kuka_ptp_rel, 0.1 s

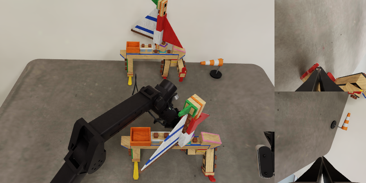R joints -23 45 55 -47 -15 -118, 255 -363 252, 78 -6 -62, 62 23 75, 0. L joints -43 148 138 -53 37 -34, 360 -173 78, -17 -68 -71, -23 -67 70, 0. Camera 6 11 716, 65 0 -76, 2 -100 1

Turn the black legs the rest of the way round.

L: PTP_REL {A1 0.26, A2 0.63, A3 0.95, A4 -0.72, A5 0.32, A6 -0.83}
